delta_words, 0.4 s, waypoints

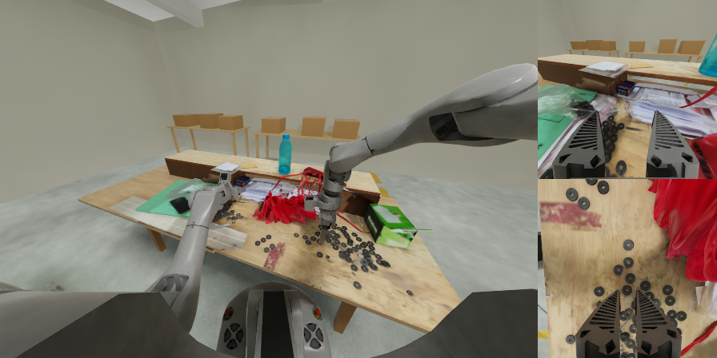R 239 554 485, 1 100 0, 33 0 94, 35. L -203 462 752, 0 45 89, 100 0 0, 119. Base. Camera 585, 0 46 89, 100 0 0

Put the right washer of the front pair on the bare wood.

R left 1 down 7 near 2 tipaway 0 close 1 L down 1 tipaway 0 B500500500
